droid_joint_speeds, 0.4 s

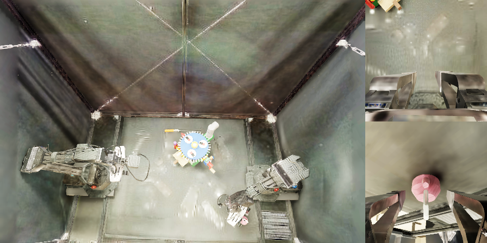R joints 28 2 50 34 55 43, -193 -330 31, -31 -39 -86, 78 -62 0, 57. L joints 0 -38 27 -1 84 0, 3 256 276, 0 -29 -96, -100 -1 1, 27. Camera -223 0 1250, 44 0 -90, 2 -100 1

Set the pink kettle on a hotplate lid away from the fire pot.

[0.04, 0.04, -0.01, 0.04, -0.06, -0.02, 0.00, 0.00, 0.00, 0.00, 0.00, 0.00, 0.00, 0.53]
